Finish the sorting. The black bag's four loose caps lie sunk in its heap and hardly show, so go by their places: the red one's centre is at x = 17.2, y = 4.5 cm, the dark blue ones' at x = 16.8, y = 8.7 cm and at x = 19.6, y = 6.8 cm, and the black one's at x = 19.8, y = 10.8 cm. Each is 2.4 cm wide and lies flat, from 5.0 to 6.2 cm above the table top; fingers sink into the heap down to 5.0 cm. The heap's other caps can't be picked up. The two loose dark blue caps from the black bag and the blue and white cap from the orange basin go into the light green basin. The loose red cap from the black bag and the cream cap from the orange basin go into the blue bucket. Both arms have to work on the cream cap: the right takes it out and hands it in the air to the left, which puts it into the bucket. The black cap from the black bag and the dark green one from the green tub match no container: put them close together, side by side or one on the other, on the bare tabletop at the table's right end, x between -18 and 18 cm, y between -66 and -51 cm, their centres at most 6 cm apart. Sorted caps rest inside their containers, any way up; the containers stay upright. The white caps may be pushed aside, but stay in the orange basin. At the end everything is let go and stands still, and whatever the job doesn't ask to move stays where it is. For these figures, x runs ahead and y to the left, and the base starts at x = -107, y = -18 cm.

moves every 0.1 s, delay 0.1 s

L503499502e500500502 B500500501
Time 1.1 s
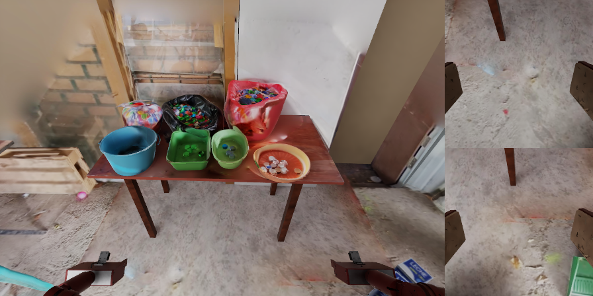C538 R611698331500581559600500500074e615637216 L404695330499579562600501500074e399637213 E500538

L513494508501503499500e501500507
L524489515502507498500e501499513
L535484521502510498500e500498520
L545479525502512498500e500497527
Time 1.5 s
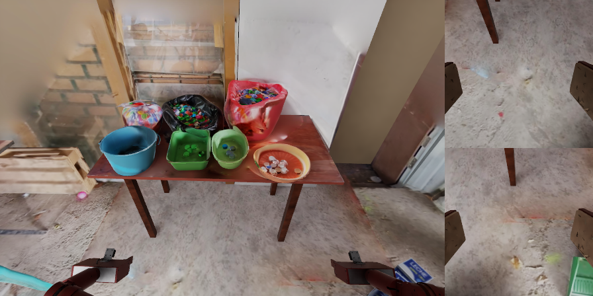C538 R611698331500581559600501500074e615637216 L411693333506578562600498494074e399636217 E500538

L553474528503515497500e501495532
L560470528504518497500e501493535
L566466526504519498500e501491539
L569463523504521499500e502487543
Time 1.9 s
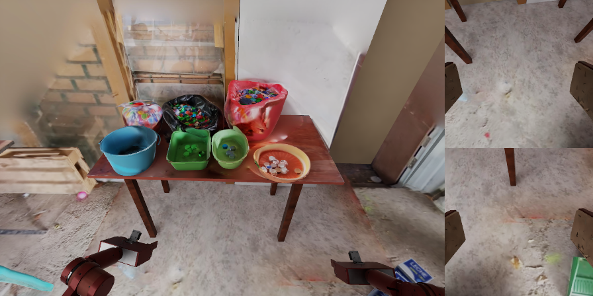C538 R611698331500581559600501500074e615637216 L439681346527574562594494466074e399633232 E500538

L572460519505524500500e502484546
L570460513505525501500e502480547
L568460506504526503500e502476548
L564462501504526505500e503471549
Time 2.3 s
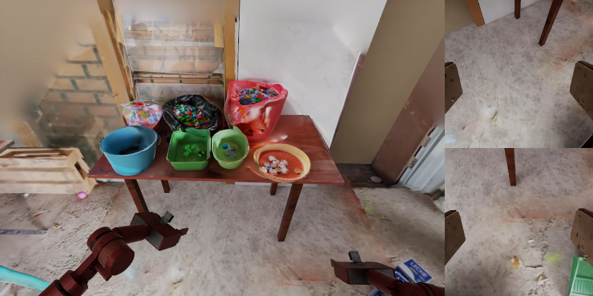C538 R611698331500581559600501500074e615637216 L466667351546571554578497437074e399627249 E500538

L557466496504526506500e503467547
L550469491504527507500e503464545
L541473488504526509500e504460543
L531477486503524510500e504457539
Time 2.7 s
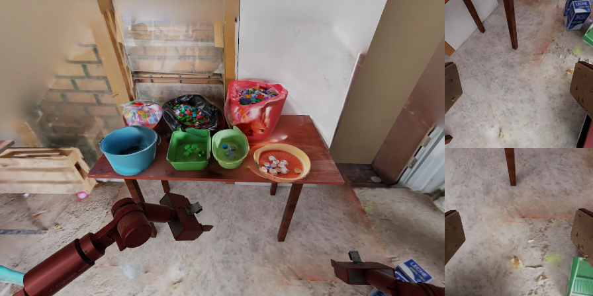C538 R611698331500581559600501500074e615637216 L491653347558574534542508410074e400610271 E500538

L521481486503523511500e504454537
L512484488502521512500e504453533
L503486490501519513500e506451529
L496487492501517512500e505451525
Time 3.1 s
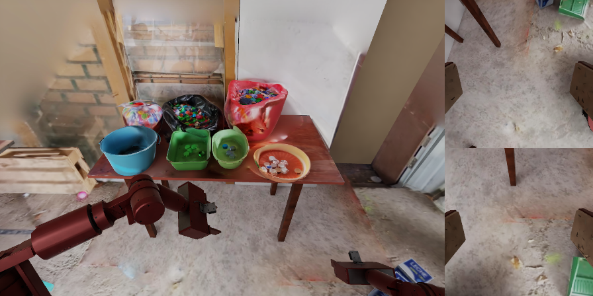C538 R611698331500581559600501500074e615637216 L497647341554582519513514402074e401593284 E500538

L489487495501515512500e504451520
L484487498501513512500e505452517
L481486500500511511500e505454513
L479485502500508510500e505456510
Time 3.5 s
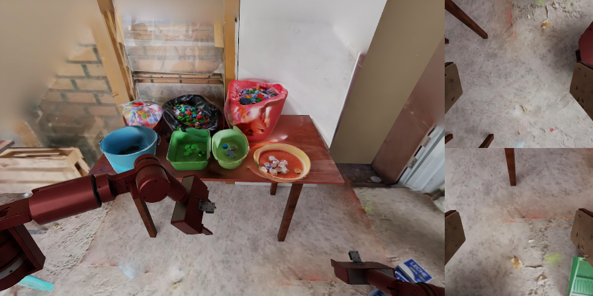C538 R611698331500581559600501500074e615637216 L492642339542590508488514402074e403574292 E500538

L478485504500507510500e505458507
L478486505500506509500e505463505
L481484505500504507500e504467503
L482485505500503506500e503471501
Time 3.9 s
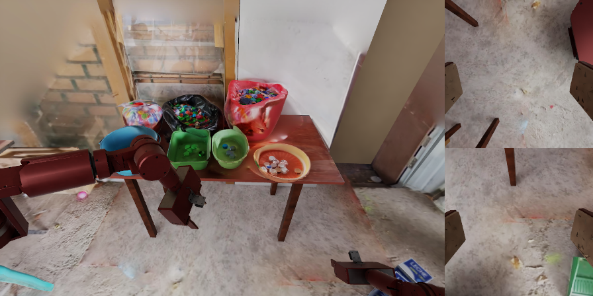C538 R611698331500581559600501500074e615637216 L483637340531595504477511403074e404557295 E500538

L484487505500502505500e502475500
L487489504500501503500e502480500
L490492503500501503500e501486499
L494495502e502492500
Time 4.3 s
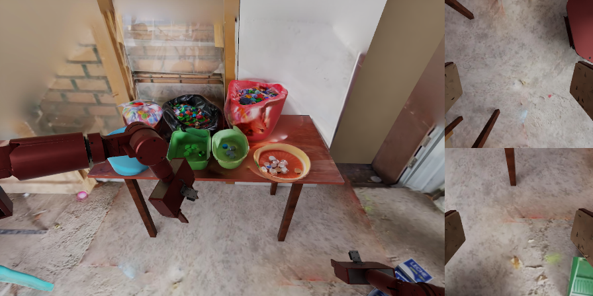C538 R611698331500581559600501500074e615637216 L477632342526596502475509404074e405548295 E500538

L497498500e501496500
hold
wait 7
R499492495497496499500
R497484491495492497500
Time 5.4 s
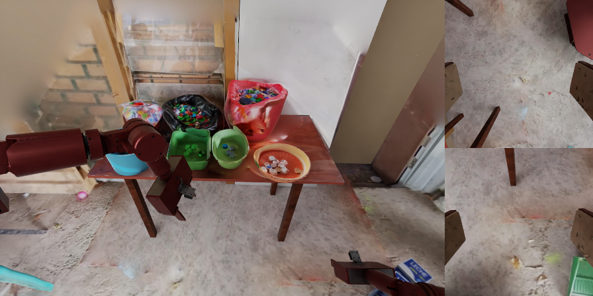C538 R610697330499582558600500501074e616637217 L476631342525597502474509404074e405546295 E500538

R495474485491487496500
R494465480488482495500
R493457476487478495500
R493454473486476496500
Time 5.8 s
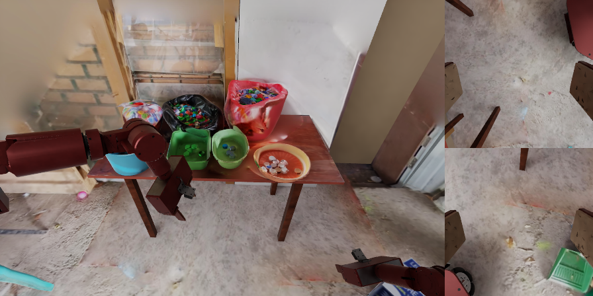C538 R607682321492591541596495529074e624634224 L476631342525597502474509404074e405546295 E500538

R493452474487474498500
R493451474487473499500
R493451474488474500500
R493452475489474502500
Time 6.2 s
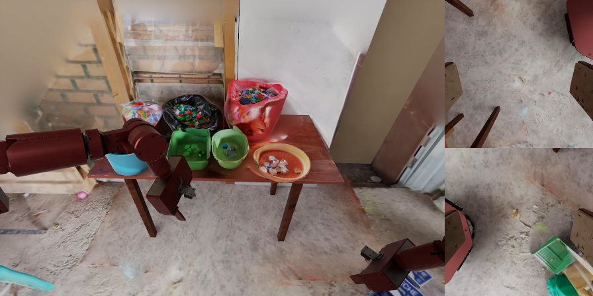C538 R604664310483596520579502561075e632630236 L476631342525597502474509404074e405546295 E500538

R493458478491478503500
R494463482493481504500
R496473486495485504500
R497480489496489503500
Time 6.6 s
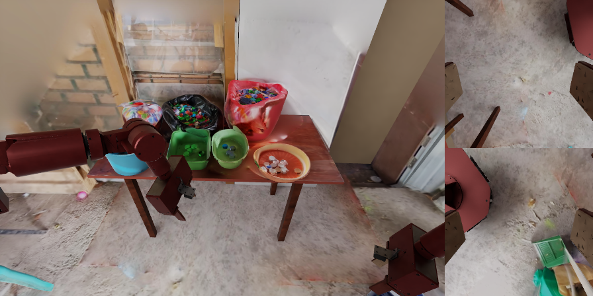C538 R602647301475597500555514582075e635623249 L476631342525597502474509404074e405546295 E500538

R498489495498494501500
R500497500
hold
hold
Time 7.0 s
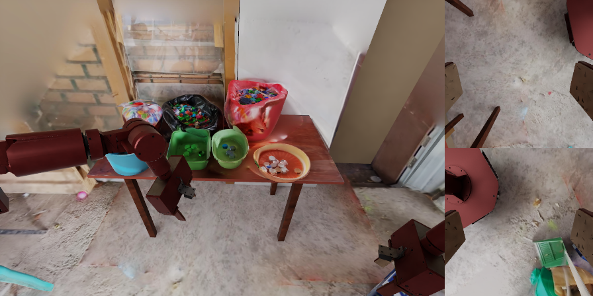C538 R601643299473596496548517586075e635621253 L476631342525597502474509404074e405546295 E500538

B505502499
B510504498
B514505498
B517507497
B518507497
B518507497
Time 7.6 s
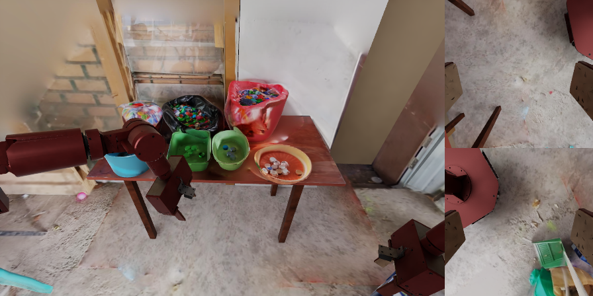C540 R595652296473596496549517586075e628631249 L470640341525597502473509404074e398555294 E500538

B518507497
B518507497
B517508496
B517508496
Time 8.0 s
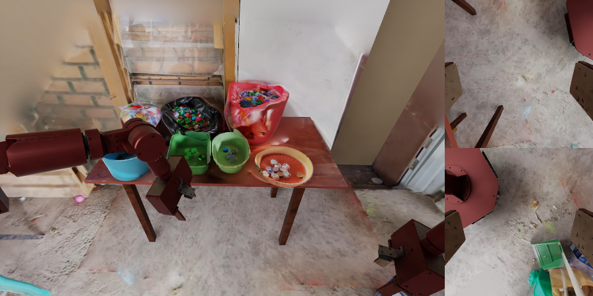C539 R598647304473596496548517586075e632626257 L472635347525597502474509404074e401550300 E500538

B517508496
B518507497
B518507497
B518507497
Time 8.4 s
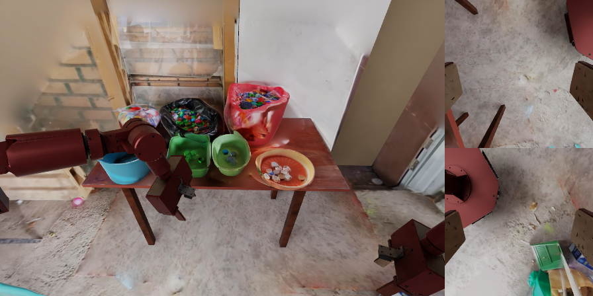C539 R596649303473596496550517585075e629628256 L471637349525597502472509404074e400552303 E500538

B518507496
B518507496
B518508496
B517508497
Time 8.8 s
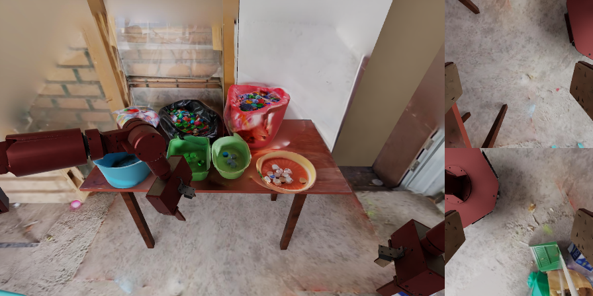C538 R597647304473596496549517586075e631625257 L472634348525597502473509404074e400550301 E500538

B517508497
B517507497
B518507497
B518507496
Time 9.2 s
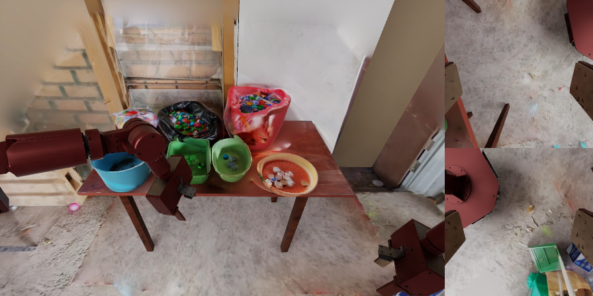C539 R598645300473596496549517585075e631623253 L473632346525597502473509404074e401548299 E500538

B518507496
B518508496
B518508497
B518508497
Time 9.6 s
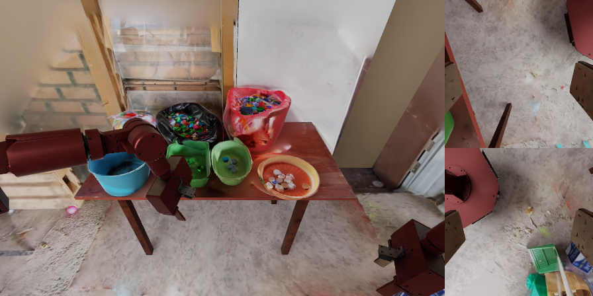C539 R596649307473596496549517586075e630627261 L471636351525597502473509404074e400552304 E500538

B518507497
B517507496
B517507496
B517507496
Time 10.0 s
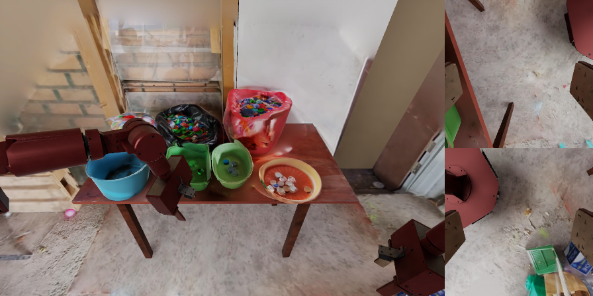C539 R595647300473596497550517585075e629626253 L471635346525597502472509404074e399550300 E500538

B517507496
B518508497
B518508497
B518508497
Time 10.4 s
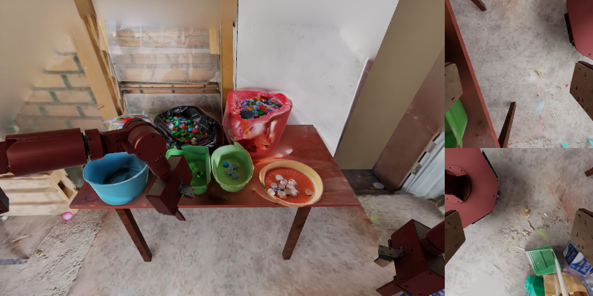C539 R597647302473596496548517586075e631625256 L471634346525597502474509404074e400550298 E500538

B518507497
B518507496
B517507496
B517507496
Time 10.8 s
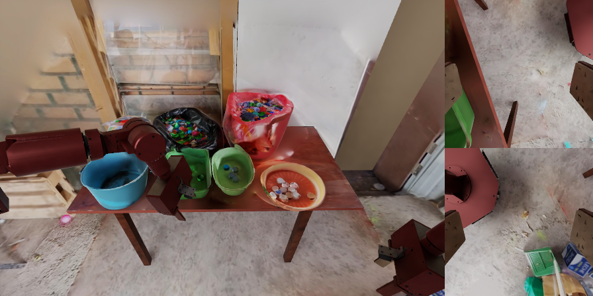C539 R595648302473596496549517585075e628626255 L470635347525597502473509404074e398551301 E500538

B517508496
B518508497
B518508497
B518507497
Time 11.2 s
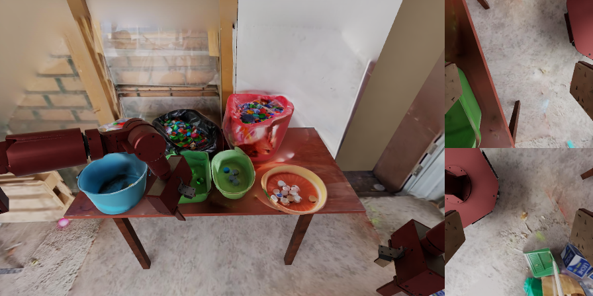C539 R598649302473596496548517586075e632627255 L472636345525597502474509404074e401552298 E500538

B518507497
B517507496
B517507496
B517508497
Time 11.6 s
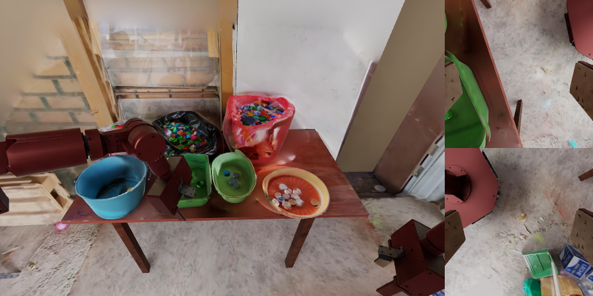C539 R595648303473596496549517585075e629627256 L470636348525597502473509404074e399551301 E500538

B518508497
B518508497
B518507496
B518507496
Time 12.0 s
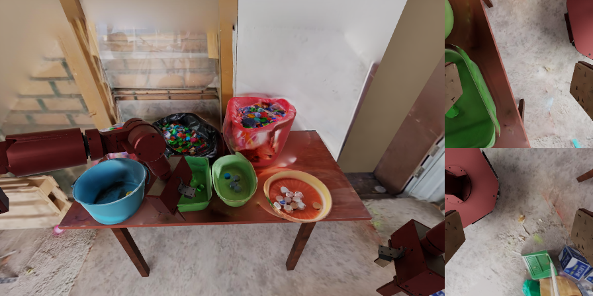C539 R595647297473596496550517585075e629625250 L470634342525597502472509404074e399550296 E500538

B518507496
B517507496
B517508497
B517508497
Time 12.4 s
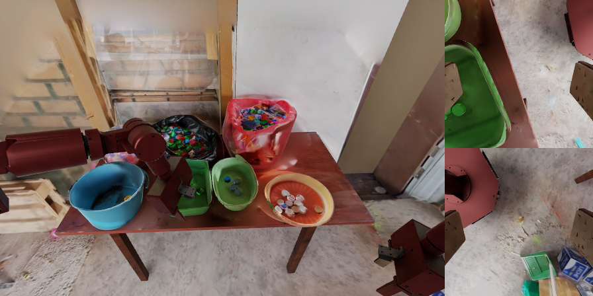C539 R592648303473596496548517586075e626627257 L467636347525597502474509404074e395551300 E500538

B518508497
B518507496
B518507496
B518507496
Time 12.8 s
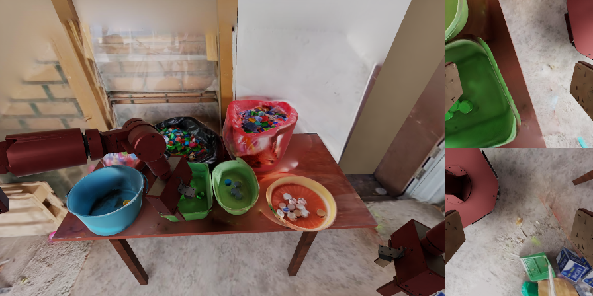C539 R598648300473596496549517586075e632626253 L473636344525597502473509404074e402551298 E500538

B517507497
B517508497
B517508497
B518508496
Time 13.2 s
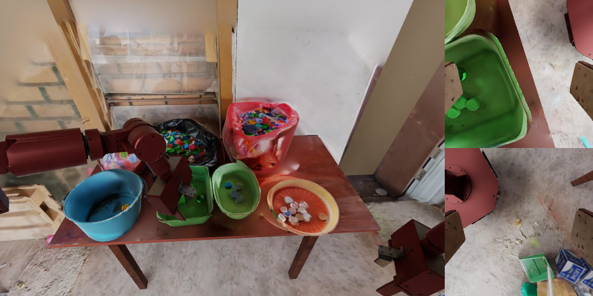C539 R595650304473596496549517585075e628629257 L470638349525597502473509404074e398553303 E500538

B518507496
B518507496
B518507497
B517507497
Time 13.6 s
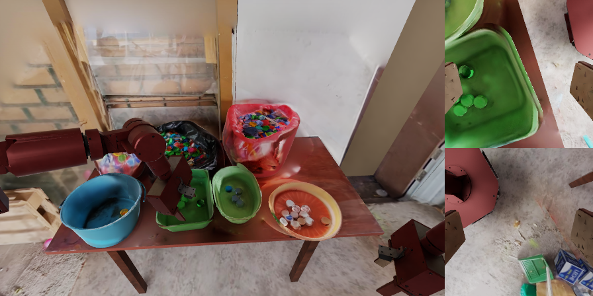C539 R597651304473596496548517586075e632629258 L472638347525597502474509404074e401553299 E500538

B517508497
B517508496
B518508496
B518507496
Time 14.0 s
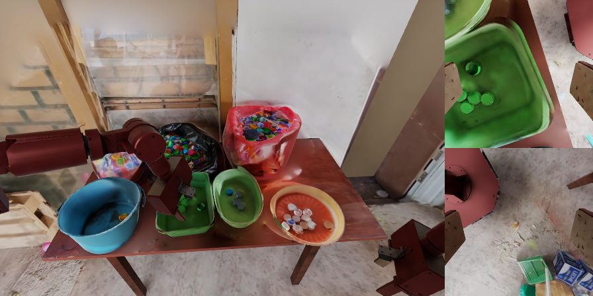C539 R595649302473596496549517586075e629627255 L470636346525597502473509404074e398552300 E500538

B518507496
B518507497
B517508497
B517508497
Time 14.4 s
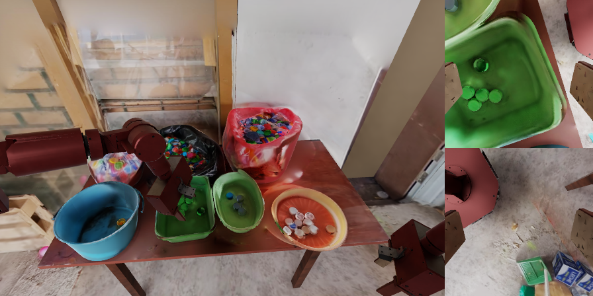C538 R600646305473596496548517586075e634625259 L474634348525597502474509404074e403549301 E500538

B517508497
B518507497
B518507496
B518507496
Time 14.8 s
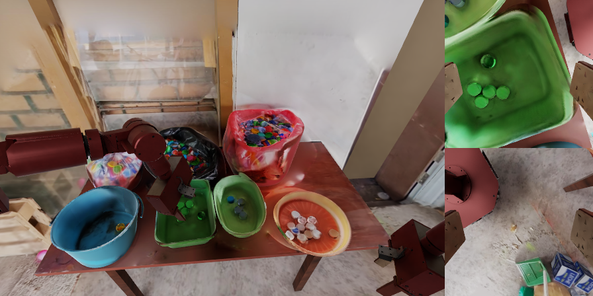C539 R597648301473596496549517586075e630627255 L471636345525597502473509404074e400551299 E500538

B518507496
B517508496
B517508497
B517508497
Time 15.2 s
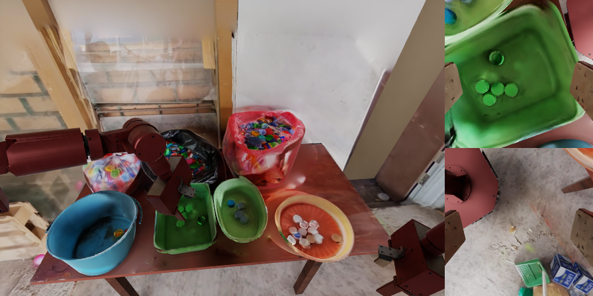C539 R595648302473596496549517586075e629627256 L470636347525597502473509404074e399551300 E500538

B518507497
B518507497
B518507496
B518508496
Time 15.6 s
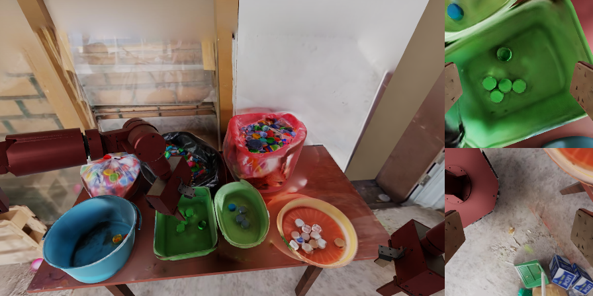C539 R597647303473596496549517586075e631626257 L472635348525597502473509404074e401550301 E500538

B517508496
B517508497
B517507497
B518507497
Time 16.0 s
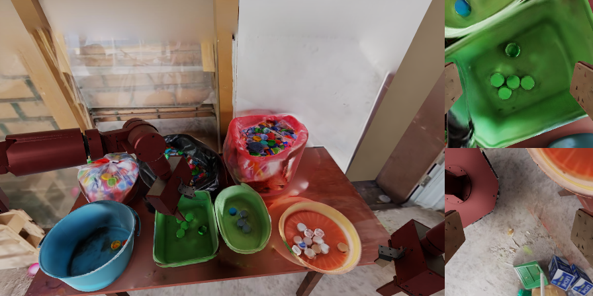C539 R598650301473596496548517586075e632629254 L473638344525597502474509404074e402553297 E500538

B518507496
B518508496
B518508496
B517508496
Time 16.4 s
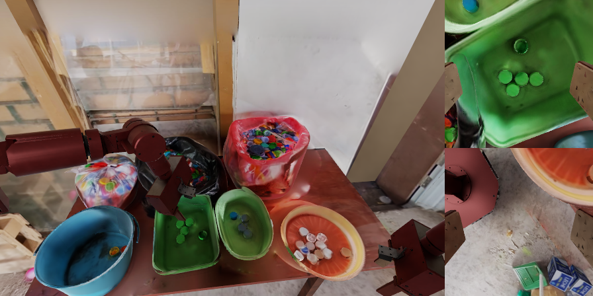C539 R597647306473596496549517586075e630625259 L472635350525597502473509404074e400550303 E500538

B517507497
B517507497
B517507497
B518507497
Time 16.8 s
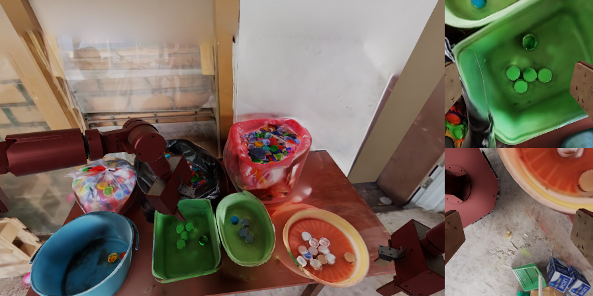C538 R594648303473596496550517585075e627627256 L469636348525597502472509404074e397551302 E500538

B518508496
B518508496
B518508496
B517508497
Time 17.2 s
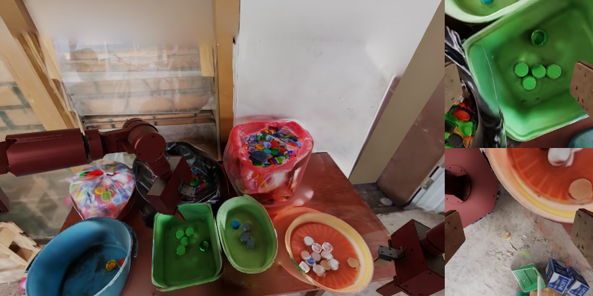C539 R596648302473596496549517585075e629627255 L471636347525597502473509404074e399551301 E500538

B517507497
B517507496
B518507497
B518507496
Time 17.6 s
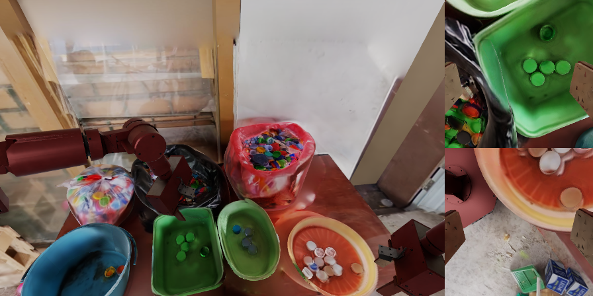C539 R595648301473596497550517585075e628626254 L471635347525597502472509404074e399551302 E500538

B518508497
B518508497
B517508496
B517508496
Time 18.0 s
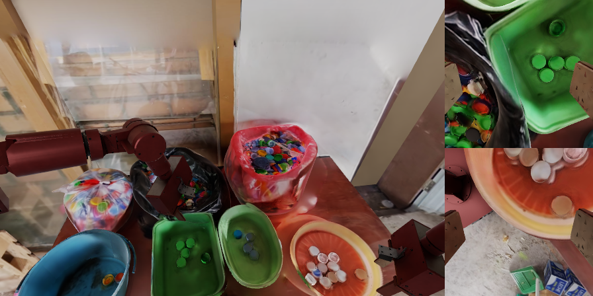C539 R596648302473596496549517585075e630627255 L472636347525597502473509404074e400551300 E500538

B517507496
B517507497
B518507497
B518507497
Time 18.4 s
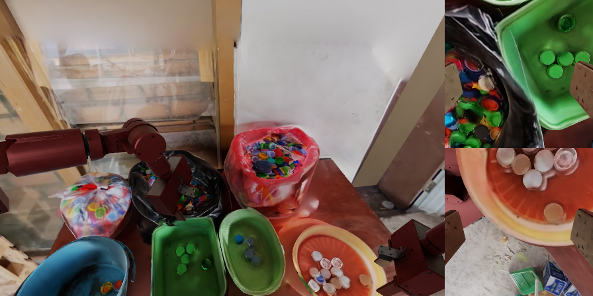C539 R596648304473596496549517585075e630626257 L471635349525597502473509404074e400551302 E500538

B518508496
B518508496
B517508496
B517508496
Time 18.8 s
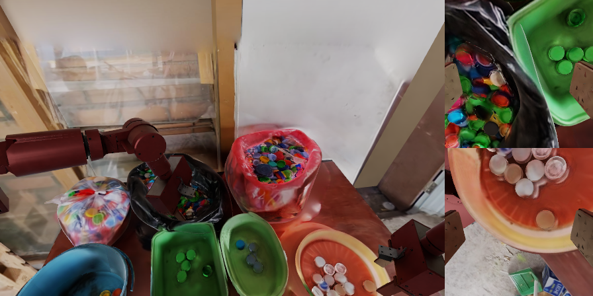C539 R592649301473596496549517585075e626628254 L467637345525597502473509404074e396552299 E500538

B517507497
B517507497
B518507497
B518508497
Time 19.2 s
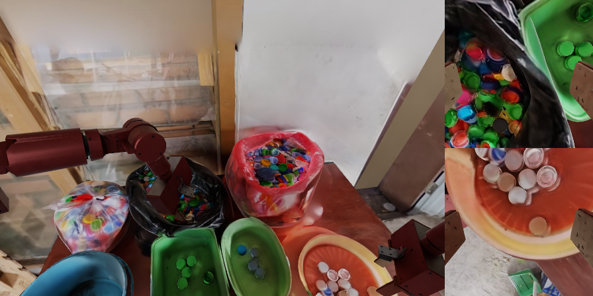C539 R594647303473596496549517586075e628625257 L469634348525597502473509404074e398550301 E500538

B518508496
B518508496
B517507496
B517507496
